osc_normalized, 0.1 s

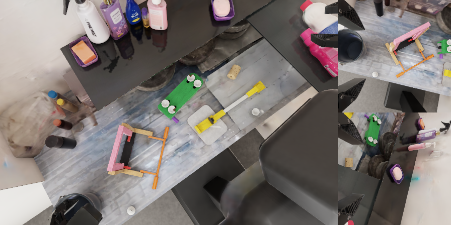R 270 -435 426, 74 32 -60, 41 -91 2, 103. L 181 430 336, 15 -15 -98, -96 -26 -11, 103. Camera 188 155 950, 18 -12 -98, -56 -83 0

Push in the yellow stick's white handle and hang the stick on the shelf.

[0.002, 0.002, -0.001, 0.000, 0.000, 0.000, -1.00, 0.000, 0.000, 0.000, 0.000, 0.000, 0.000, -1.00]
